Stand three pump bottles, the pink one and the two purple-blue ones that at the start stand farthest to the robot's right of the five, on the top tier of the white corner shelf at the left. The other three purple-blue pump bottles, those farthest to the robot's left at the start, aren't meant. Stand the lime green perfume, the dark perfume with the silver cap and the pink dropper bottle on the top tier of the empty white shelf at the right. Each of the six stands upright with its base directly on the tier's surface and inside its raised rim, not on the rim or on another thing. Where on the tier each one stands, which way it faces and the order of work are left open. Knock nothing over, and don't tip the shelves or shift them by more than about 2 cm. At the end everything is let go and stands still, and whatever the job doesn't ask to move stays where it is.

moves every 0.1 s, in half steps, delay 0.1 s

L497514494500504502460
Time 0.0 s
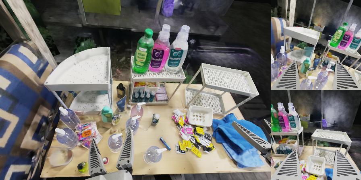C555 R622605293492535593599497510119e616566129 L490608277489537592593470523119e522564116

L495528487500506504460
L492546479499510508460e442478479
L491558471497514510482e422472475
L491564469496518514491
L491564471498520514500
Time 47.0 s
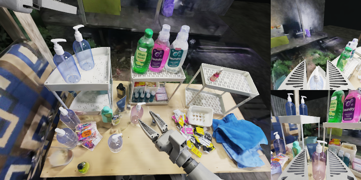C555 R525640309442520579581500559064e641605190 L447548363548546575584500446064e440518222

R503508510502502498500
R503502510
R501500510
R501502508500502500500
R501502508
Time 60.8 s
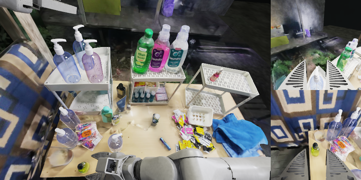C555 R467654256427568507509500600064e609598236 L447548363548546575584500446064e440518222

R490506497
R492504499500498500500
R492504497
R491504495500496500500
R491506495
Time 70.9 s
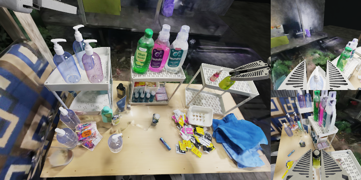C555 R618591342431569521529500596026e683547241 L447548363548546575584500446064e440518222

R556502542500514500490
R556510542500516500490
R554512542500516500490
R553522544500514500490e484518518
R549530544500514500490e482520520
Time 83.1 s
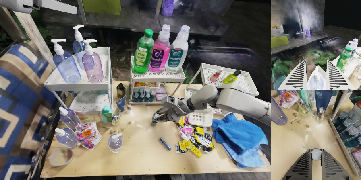C555 R546669320458590510523500597031e641579258 L447548363548546575584500446064e440518222

R535446510
R549430516
R535454514
R513480510
R500494500e503490506
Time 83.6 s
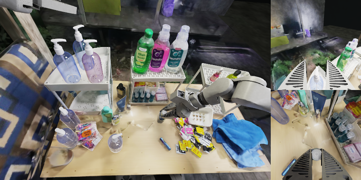C555 R554659321458590510524500597031e647575259 L447548363548546575584500446064e440518222

R498494502
R497492506
R497494506
R498496504
R498496502
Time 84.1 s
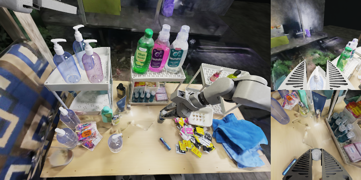C555 R554659321458590510523500597031e648574259 L447548363548546575584500446064e440518222

hold
hold
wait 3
R518484502
R536466506
R559438513
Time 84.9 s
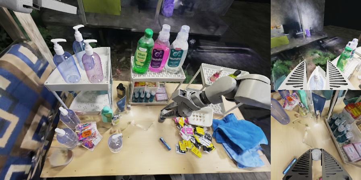C555 R557656321458590510523500597031e651571259 L447548363548546575584500446064e440518222

R574418518
R580410521
R578406521
R578406519
R578406519
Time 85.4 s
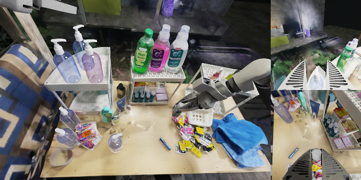C555 R572637324458590509523500597031e662561258 L447548363548546575584500446064e440518222

R580408519500506500490
R580408521502510500490
R584414520502514498490
R587422514500516498490
R587428514500516500490
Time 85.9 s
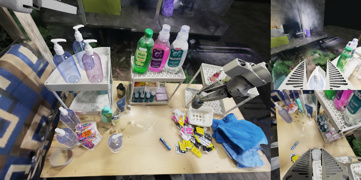C555 R592615327459590512529500596031e673548254 L447548363548546575584500446064e440518222

R589434514502518500490
R583442513502518500490
R575452510500518500490
R569458512500518500490
R567460514500518500490
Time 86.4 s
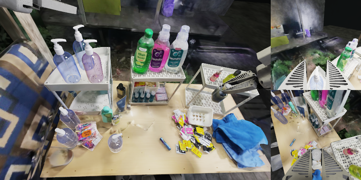C555 R613600330461590519544500590031e681540247 L447548363548546575584500446064e440518222

R565464511500518500490
R567464516500518500490
R569468516500518500490
R568470518500518500490
R568472520500518500490
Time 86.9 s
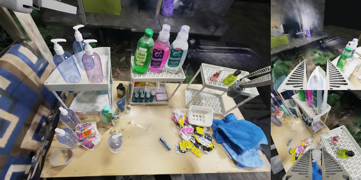C555 R629592333464590524556501583031e684537243 L447548363548546575584500446064e440518222

R568474520500518500490
R570480522500520500490
R570482526500520498490
R567488528500518498490
R561490533500518500490
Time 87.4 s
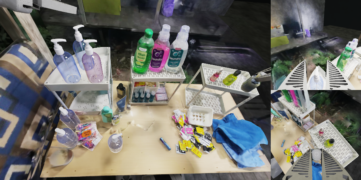C555 R646587339469590530569500573031e684535242 L447548363548546575584500446064e440518222

R558498539500518502490
R554504542500516502490
R549518544500514500490
R541526545500512500490
R537540542500512500490e488502521
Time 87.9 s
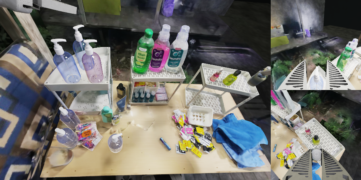C555 R659589350473590534578500563030e682535246 L447548363548546575584500446064e440518222

R532552540498510500490e488504519
R520538536502506500490
R509538525
R507544513498502500490
R503528506
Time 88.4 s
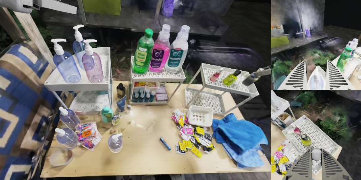C555 R665599356475590535581500559030e680537249 L447548363548546575584500446064e440518222

R498522504
R500526502
R500526500
R500522500
R500516502
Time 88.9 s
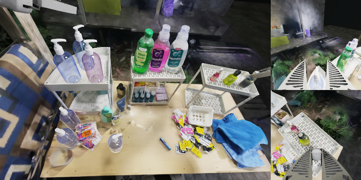C555 R665605357475590535581500558030e679539249 L447548363548546575584500446064e440518222

R500514502
R498514500
R498514500
R500514500
R500510500
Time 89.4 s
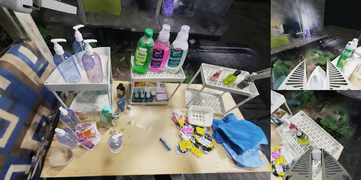C555 R665608358475590535581500558030e679540249 L447548363548546575584500446064e440518222

R500508500
R500506498
R500506498
R500506498
R500506498
R500506498
R500506498
R500506498
R500504498500502500539
R500500498500500500539
R505490491498500500534
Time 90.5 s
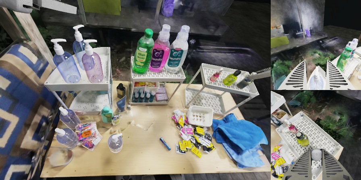C555 R665608358475590535581500558061e680540249 L447548363548546575584500446064e440518222

R512478487498500500507
R518454480
R521436474
R521420476
R518410480
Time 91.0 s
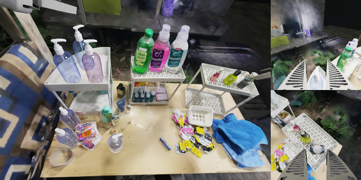C555 R667598353474590534581501559067e681537247 L447548363548546575584500446064e440518222

R511442491
R504476500
hold
R504502498
R504502498
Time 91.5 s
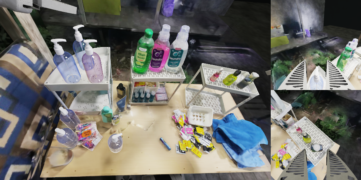C555 R669588352474590535581500559067e682533247 L447548363548546575584500446064e440518222

R502502498
hold
hold
hold
hold
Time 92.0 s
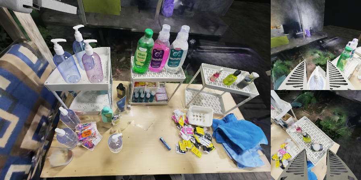C555 R669588352475590535581500558067e682533247 L447548363548546575584500446064e440518222

hold
hold
hold
hold
hold
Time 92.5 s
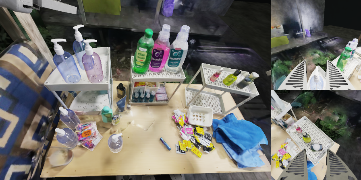C555 R669588351475590535581500558067e682533247 L447548363548546575584500446064e440518222

hold
hold
hold
hold
hold
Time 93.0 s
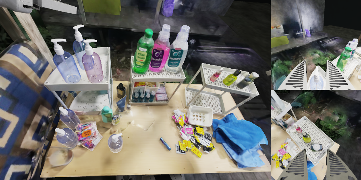C555 R669588352475590535581500558067e682533247 L447548363548546575584500446064e440518222

done
